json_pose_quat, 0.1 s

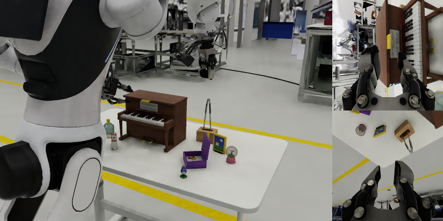R 456 -240 312, 12 -8 -99, 60 80 1, 26. L 323 48 221, 65 -70 -30, -41 1 -91, 34. Camera -658 -730 565, 81 50 -31, 52 -85 0
{"right": {"position": [0.456, -0.240, 0.312], "rotation": [0.072, 0.316, 0.946, -0.020], "gripper": 0.026}, "left": {"position": [0.323, 0.048, 0.221], "rotation": [0.129, -0.402, 0.698, -0.578], "gripper": 0.034}}

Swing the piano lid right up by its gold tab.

{"right": {"position": [0.456, -0.240, 0.315], "rotation": [0.078, 0.308, 0.948, -0.023], "gripper": 0.027}, "left": {"position": [0.324, 0.056, 0.221], "rotation": [0.127, -0.408, 0.695, -0.579], "gripper": 0.033}}
